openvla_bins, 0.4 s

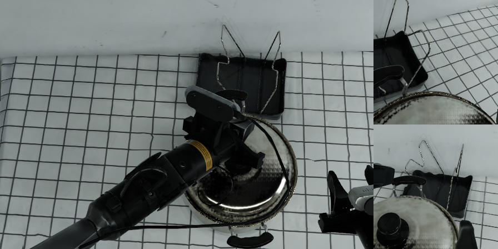R 241 78 777, -17 -65 75, 99 -13 11, 50. L 100 2 873, 63 -34 70, 77 41 -50, 0. Camera 1085, 0 -38 -92

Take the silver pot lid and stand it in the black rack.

128 129 128 128 128 128 124 126 138 138 126 108 141 133
